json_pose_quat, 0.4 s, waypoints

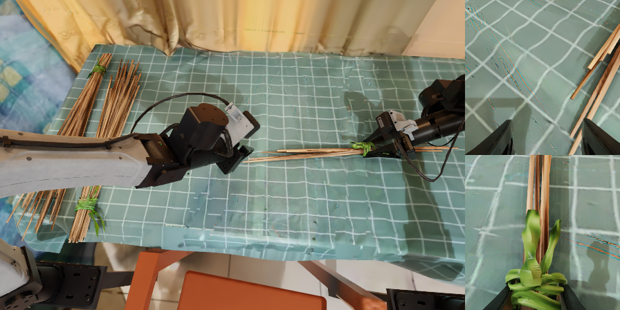R 351 -304 18, -11 76 -64, 99 14 -1, 29. L 329 14 60, 53 -56 -64, -76 -65 -5, 49. Camera 54 3 557, 44 6 -90, 7 -100 -3
{"right": {"position": [0.351, -0.304, 0.018], "rotation": [0.322, -0.596, -0.682, -0.275], "gripper": 0.029}, "left": {"position": [0.329, 0.014, 0.060], "rotation": [0.156, 0.819, -0.386, 0.395], "gripper": 0.049}}

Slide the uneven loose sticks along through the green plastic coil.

{"right": {"position": [0.352, -0.305, 0.018], "rotation": [0.321, -0.598, -0.681, -0.276], "gripper": 0.018}, "left": {"position": [0.331, -0.075, 0.083], "rotation": [0.269, 0.690, -0.597, 0.309], "gripper": 0.050}}
